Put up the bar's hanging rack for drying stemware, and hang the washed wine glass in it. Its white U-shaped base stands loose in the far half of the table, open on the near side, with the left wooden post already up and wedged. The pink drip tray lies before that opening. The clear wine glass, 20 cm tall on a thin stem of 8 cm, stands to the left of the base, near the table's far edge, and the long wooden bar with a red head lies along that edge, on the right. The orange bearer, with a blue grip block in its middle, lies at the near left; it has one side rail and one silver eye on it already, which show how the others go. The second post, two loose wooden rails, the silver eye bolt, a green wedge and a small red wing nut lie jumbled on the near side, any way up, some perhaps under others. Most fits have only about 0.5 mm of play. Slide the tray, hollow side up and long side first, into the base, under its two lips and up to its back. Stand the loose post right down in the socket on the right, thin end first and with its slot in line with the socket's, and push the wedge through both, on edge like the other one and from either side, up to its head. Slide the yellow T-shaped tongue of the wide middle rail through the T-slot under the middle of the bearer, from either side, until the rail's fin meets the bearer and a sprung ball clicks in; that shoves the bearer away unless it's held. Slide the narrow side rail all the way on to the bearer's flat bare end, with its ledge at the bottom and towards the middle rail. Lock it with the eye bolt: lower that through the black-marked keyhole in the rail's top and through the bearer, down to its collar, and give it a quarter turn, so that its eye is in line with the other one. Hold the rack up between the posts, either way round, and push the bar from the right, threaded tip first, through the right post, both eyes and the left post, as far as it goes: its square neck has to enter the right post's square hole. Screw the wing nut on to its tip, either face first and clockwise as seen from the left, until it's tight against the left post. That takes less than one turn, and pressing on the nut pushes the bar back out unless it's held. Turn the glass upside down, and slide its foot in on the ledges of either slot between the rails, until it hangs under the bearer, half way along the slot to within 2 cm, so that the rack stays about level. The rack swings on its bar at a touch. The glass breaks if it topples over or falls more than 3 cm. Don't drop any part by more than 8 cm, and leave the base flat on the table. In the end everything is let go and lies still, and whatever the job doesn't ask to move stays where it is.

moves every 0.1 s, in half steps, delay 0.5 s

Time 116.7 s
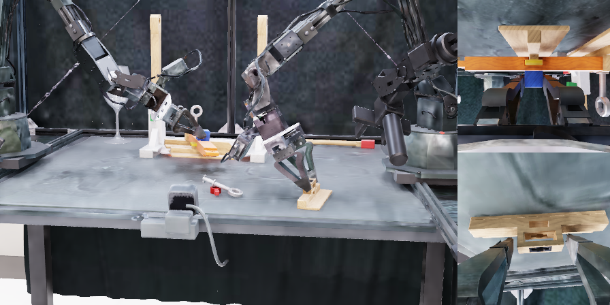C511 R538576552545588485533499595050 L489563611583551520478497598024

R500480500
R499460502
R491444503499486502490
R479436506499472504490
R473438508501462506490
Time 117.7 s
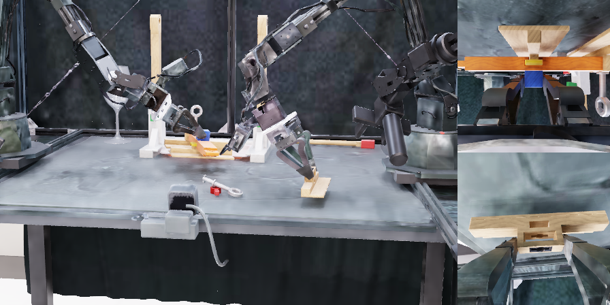C511 R538568553549587492519498598041 L489563611583551520478497598024

R463460516503456502490
R463460516502456504490
R462462518502456504490
R459462518502456504490
R456466519502456504490
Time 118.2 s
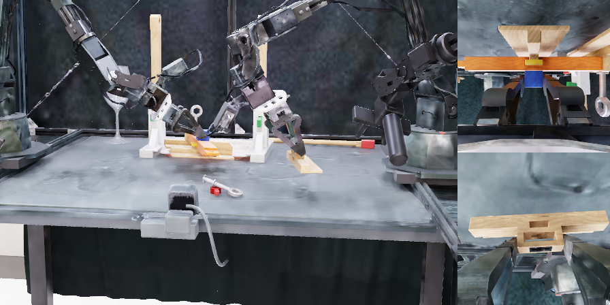C511 R531559556547588508485499599041 L489563611583551520478497598024

R455470520505456503490
R453476519504456505490
R451482520502456504490
R449490522502456504490
R449496522504456505490
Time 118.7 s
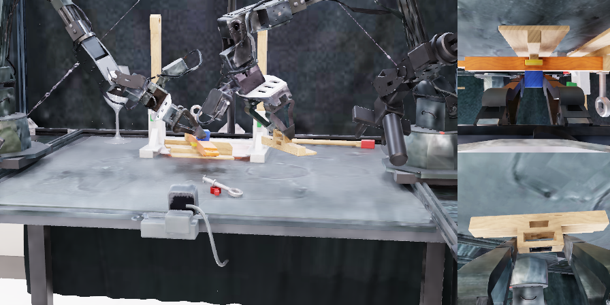C511 R524552560541588524451499587041 L489563611583551520478497598024

R451504520503456507490
R452508518501456506490
R454516518502456504490
R461524519502456504490
R463526519504456505490
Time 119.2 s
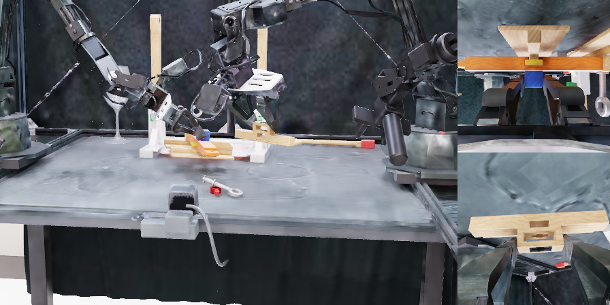C511 R515551564530587538424498565041 L489563611583551520478497598024

R464528517502456504490
R463526516502456504490
R464526517502456504490
R463524519502456504490
R464522522502456504490
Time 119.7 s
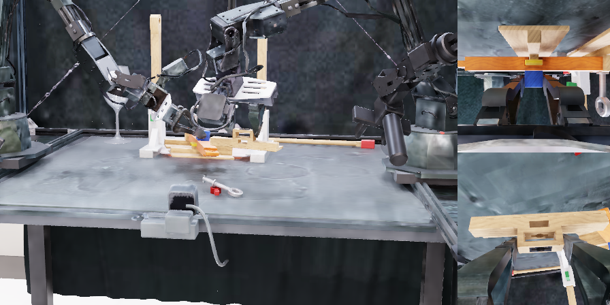C511 R506556568514588546407497535041 L489563611583551520478497598024

R464516524502458504490
R466510525501464506490
R471502526500474507490
R477494528500486507490
R481484525500494507490
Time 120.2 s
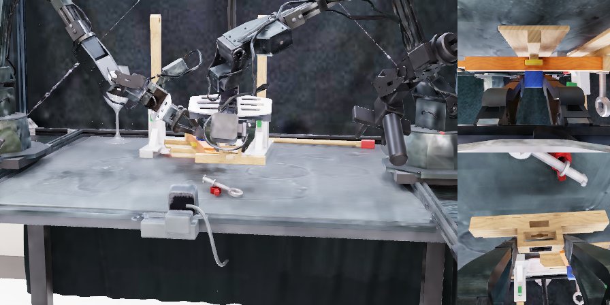C511 R500564570498587549400497500041 L489563611583551520478497598024

R484482528500498507490
R485482526500498507490
R483480525498498506490
R486482524
R488480521
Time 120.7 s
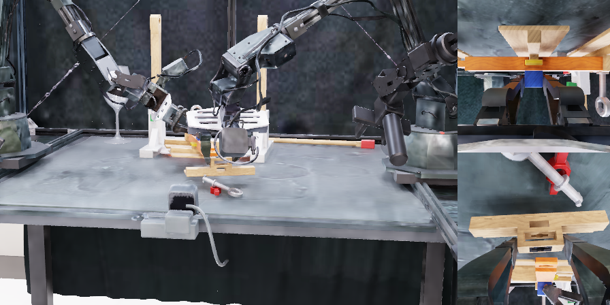C511 R496569573488587548402498481041 L489563611583551520478497598024

R490480515500502507490
R491478511
R490478508
R493478507
R493478507
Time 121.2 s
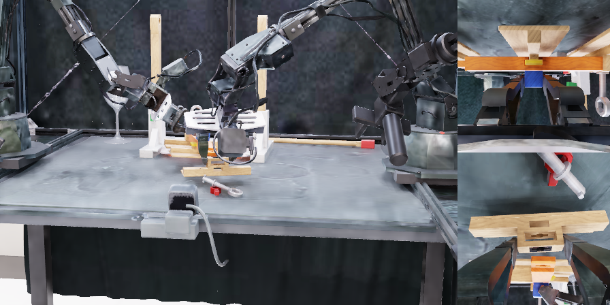C511 R494570577487587547402497479041 L489563611583551520478497598024

R494482506
R497490505
R498494503
hold
hold
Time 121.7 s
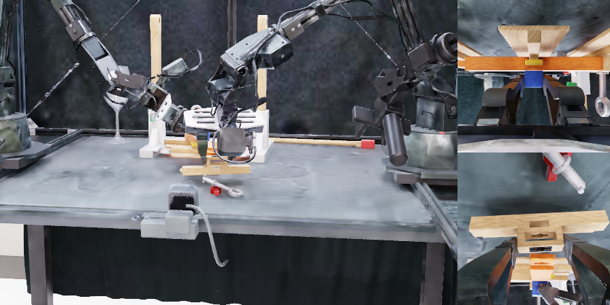C511 R494569577486587548402496478041 L489563611583551520478497598024

hold
hold
R498502506499500504490
R495502511499498509490
R496502509499498509490
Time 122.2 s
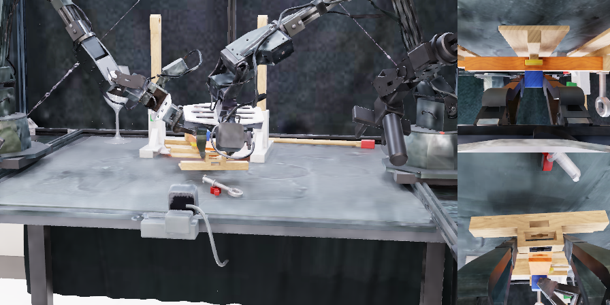C511 R493567578485587548402495479041 L489563611583551520478497598024

R498502506
hold
hold
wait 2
R502502504
R501502510
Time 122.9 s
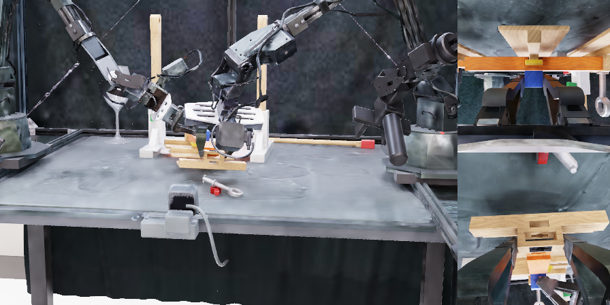C511 R492567579481586547403490479041 L489563611583551520478497598024

R498500513
R498500513
R498500513
R498500511
R498500513
R499502516
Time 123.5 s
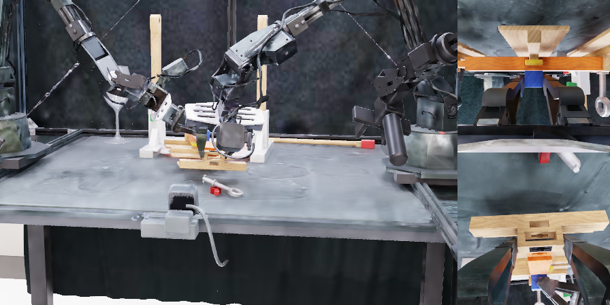C511 R492568581481586547403490479041 L489563611583551520478497598024

R497502519
R496502521498500496490
R498502518
R497500515503500499490
R495500518511502502490 L501498496
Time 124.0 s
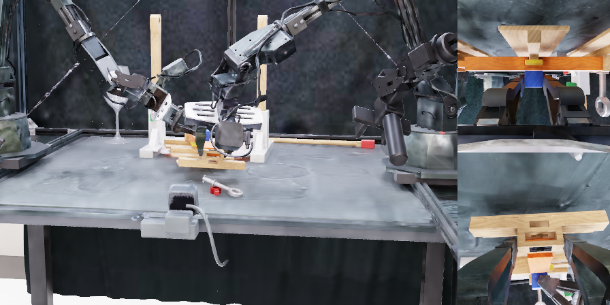C511 R492567582480586547403489479041 L489563611583551520478497598024

R497502519507502500490 L501498496
R498502521
R497504522 L501500496
R497502527501502498490 L499502494
R498502532 L499500494
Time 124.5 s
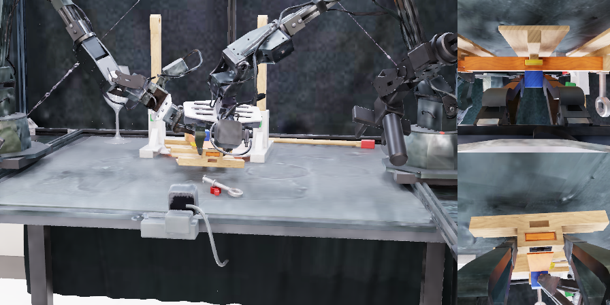C511 R492567586481586547403489480041 L489563612583551520477498597024

R498502535 L499500494
R498502532 L501500496
R499502523 L501500496
R499502523 L501498496
R499502523 L501500496
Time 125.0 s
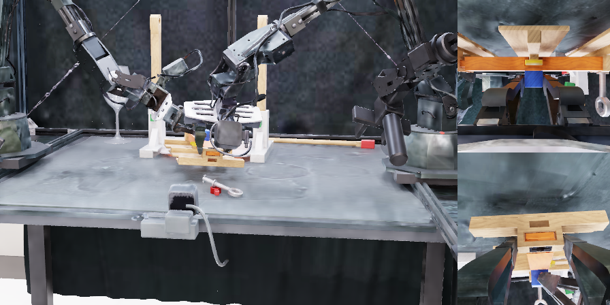C511 R491567586481586548403490479041 L489563612583551521477497597024

R499500523 L501500496
R501502524 L501500496
R500500522
R499500523
R500500514501502498514 L501500496
R501500503500500500512
R502480501500502500511
R506464487 L500500507
R512454460498482499500 L502500516
R516452443498468496500 L502500516
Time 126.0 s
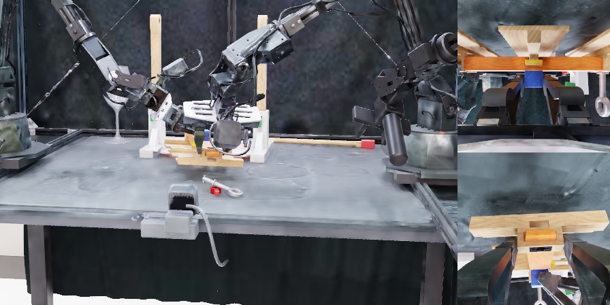C511 R491567587481586548403490479042 L489563612583552521478497597024

R523470426497458493500 L500500514
R530488416497454493500 L501500513
R532504413497452493500 L500500507
R533510414497450491500
R532512416497450491496
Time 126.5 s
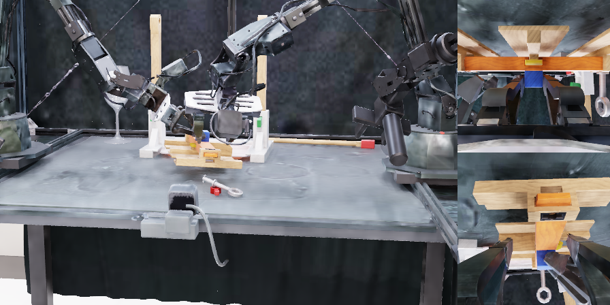C511 R493560590480585548404491475052 L489563609584552519480497598024

R532514416497452491500
R534516417498452492500
R535516415498450492500
R534518417498450492500
R535518420498452489500
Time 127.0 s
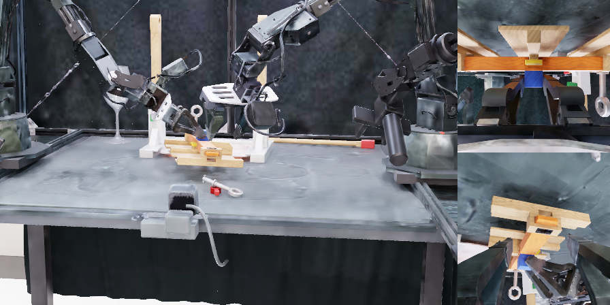C511 R499559577470587539417496445051 L489563611583551520478497598024

R527516438498468492500
R524518442497470493500
R525520445499470494500
R523520443499470494500
R521516451499476494500
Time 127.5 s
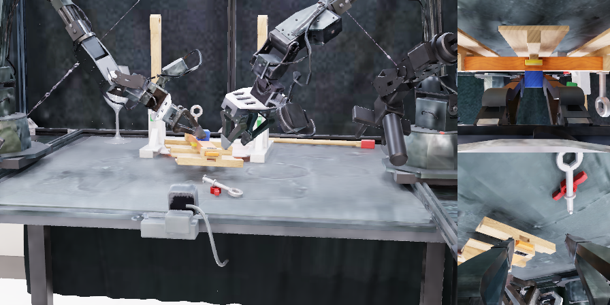C511 R505560564464589527439500420049 L489563611583551520478497598024

R516522462499484494500
R511524469498490496500
R510528471499492497500
R511532473501492496500
R511536473502492494500
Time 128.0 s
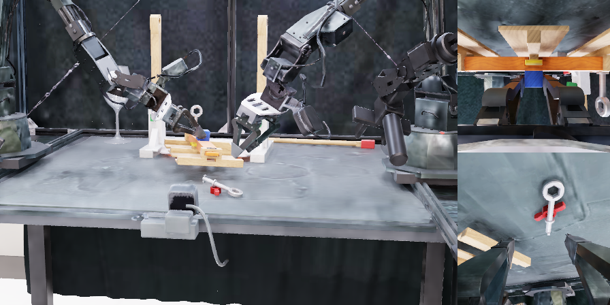C511 R508562558462590521454501411049 L489563611583551520478497598024

R509536472502494494500
R511532473501494496500
R512526475501494496500
R511522476501494496500
R514522478502494494500
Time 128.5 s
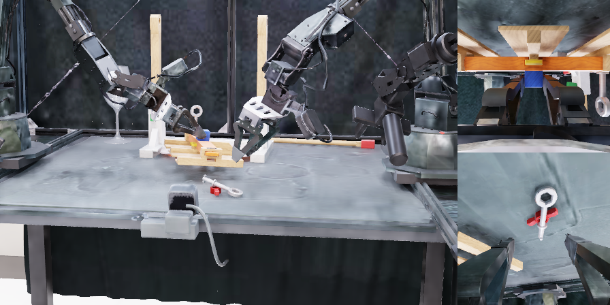C511 R507564556461590519456500410049 L489563611583551520478497598024

R514522478502494494500
R514522478502494494500
R512516482
R508508488
R503504495
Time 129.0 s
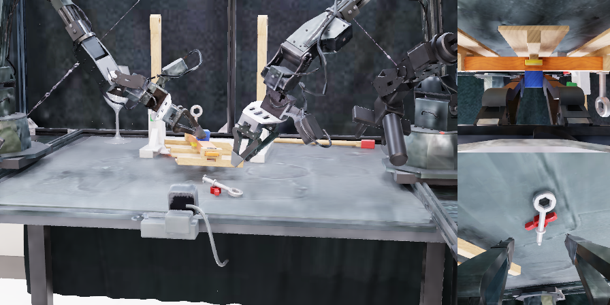C511 R507566556461590519457500410049 L489563611583551520478497598024

hold
hold
hold
R492516502500504500500
R484532502
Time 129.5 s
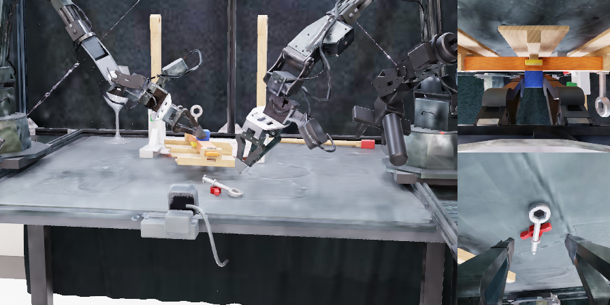C511 R509568553463591518459501409049 L489563611583551520478497598024

R486528503500504500500
R481520504
R479518506499504502500
R477518506498504503500
R480510508498504503500
R480506508
R480504508
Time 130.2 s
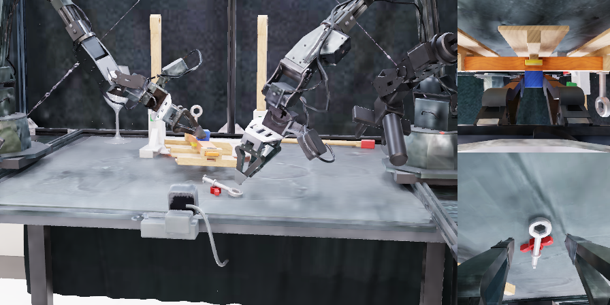C511 R509574553465592519458503409049 L489563611583551520478497598024

R482508509
R482508509
R482508509
R483504508
R486498507
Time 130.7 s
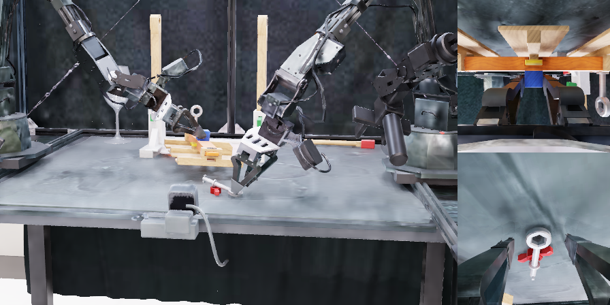C511 R507578553465592519458503409049 L489563611583551520478497598024

R487498508
R490498508
R490498508
R490498508
R493498507
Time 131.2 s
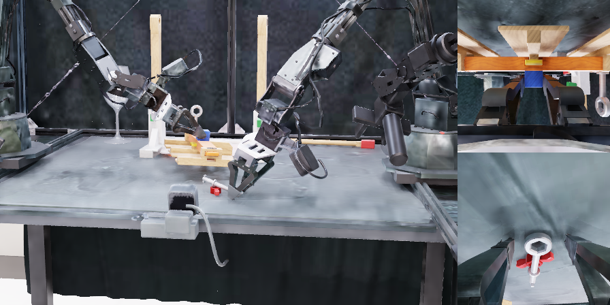C511 R506580554464591519458502409049 L489563611583551520478497598024

R495498504
R498498503
hold
hold
hold
hold
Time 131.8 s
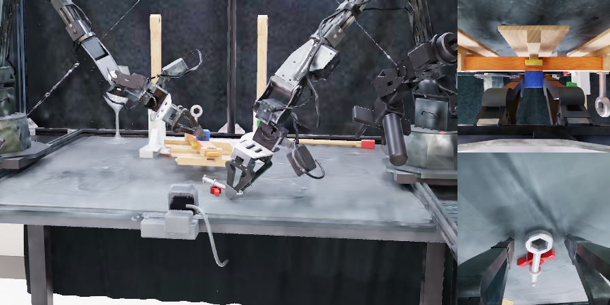C511 R504580555464591519457502410049 L489563611583551520478497598024

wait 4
R501498498500500500460
R499498497500500500460
R499498497500500500465
R499498497500500500475
R500500500500500500475
R500500500500500500475
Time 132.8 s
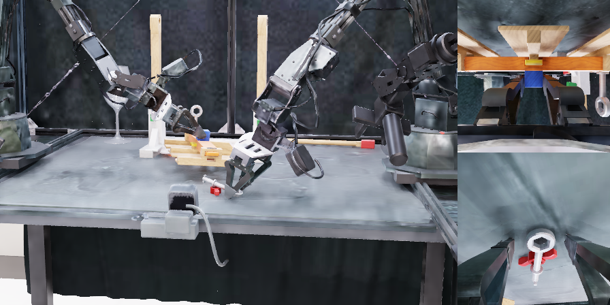C511 R504580555464591519456502410036 L489563611583551520478497598024

R500480500
R500458500
R499448502490508508490
R497448501480516516490
R497456505471522519490
R498464511468524519490
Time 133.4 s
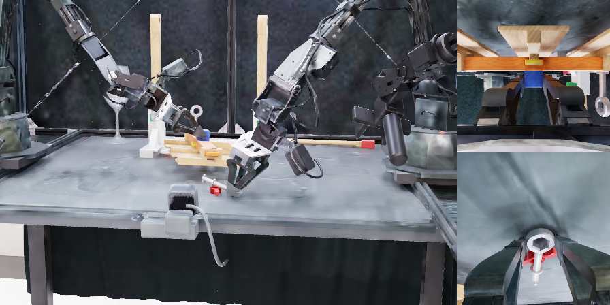C511 R504580555464591520456502410026 L489563611583551520478497598024

R498466513468526519490
R498466513468526519490
R501470513466526518490
R500470514466526518490
R500470514464524517490
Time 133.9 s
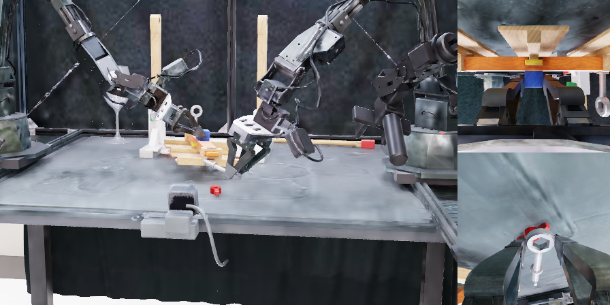C511 R503570555457590511447485417026 L489563611583551520478497598024

R500470514464524517490
R497470515463526516490
R497470515463526516490
R498470513464524514490
R500470514464524514490
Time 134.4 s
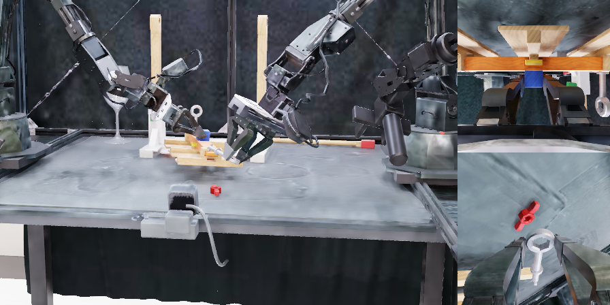C511 R502563556446584498436458436026 L489563611583551520478497598024

R500472514462524513490
R499472516462524513490
R497470515462524513490
R497470515459524514490
R499470516459524514490
